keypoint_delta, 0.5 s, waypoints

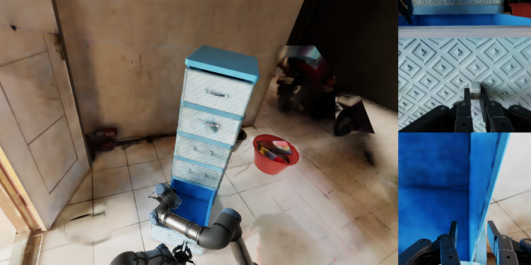R -18 1274 977, 19 77 61, -97 6 24, 39. L 133 1331 601, 21 23 95, 98 0 -21, 14. Camera 1465, 10 57 81, 99 -17 0

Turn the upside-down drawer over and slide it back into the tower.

R546347474505500500497500502 L527504614487497503513497498
